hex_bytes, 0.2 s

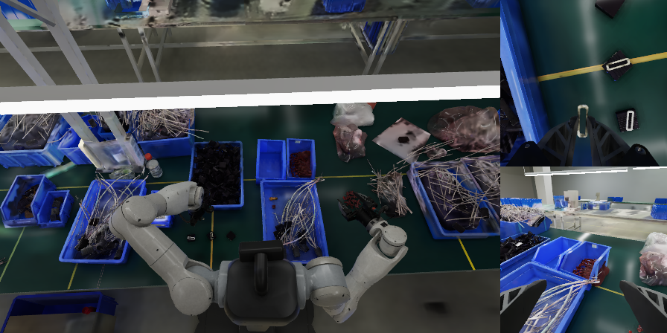R 415 1046 534, -41 28 87, 90 -1 43, 82. L -254 1228 528, 1 100 0, -15 0 -99, 9. Camera 1321, -1 83 56, 100 1 0

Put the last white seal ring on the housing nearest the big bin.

80080080080080080000094484A85080B7F97D6FFF
